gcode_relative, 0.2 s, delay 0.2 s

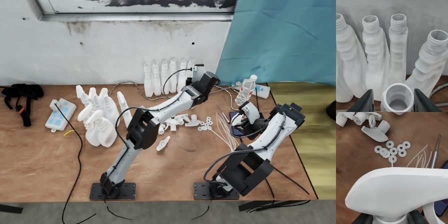R 227 -321 214, 49 40 -77, 65 -76 1, 30. L 496 -145 213, 92 7 -39, 7 -100 -1, 37. Camera -153 -7 899, 55 -1 -84, -1 -100 1

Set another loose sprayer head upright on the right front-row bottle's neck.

T1 G91 G1 X0.0 Y0.0 Z0.0 A0.0 B0.0 C0.0 S0.0
T2 G91 G1 X0.0 Y0.0 Z0.0 A0.0 B0.0 C0.0 S36.8
